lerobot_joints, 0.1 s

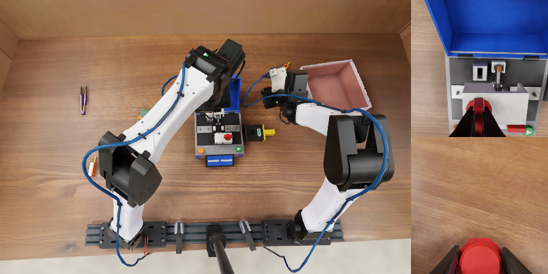R joints 2 116 60 9 -10 -10, 484 -208 25, 66 19 -73, 26 -97 -1, 34. L joints -36 120 115 -78 -5 -38, 358 11 162, 14 0 -99, 5 -100 1, 7. Camera 63 31 787, 31 -1 -95, -1 -100 0
{"right_j1.pos": 1.8, "right_j2.pos": 116.3, "right_j3.pos": 60.1, "right_j4.pos": 8.8, "right_j5.pos": -9.8, "right_j6.pos": -9.7, "right_grip.pos": 35, "left_j1.pos": -36.3, "left_j2.pos": 120.4, "left_j3.pos": 115.1, "left_j4.pos": -78.2, "left_j5.pos": -5.0, "left_j6.pos": -38.2, "left_grip.pos": 8}

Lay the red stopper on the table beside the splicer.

{"right_j1.pos": 2.2, "right_j2.pos": 110.0, "right_j3.pos": 61.8, "right_j4.pos": 2.5, "right_j5.pos": -8.8, "right_j6.pos": -8.9, "right_grip.pos": 30, "left_j1.pos": -25.4, "left_j2.pos": 122.8, "left_j3.pos": 125.9, "left_j4.pos": -83.2, "left_j5.pos": -5.1, "left_j6.pos": -32.2, "left_grip.pos": 0}
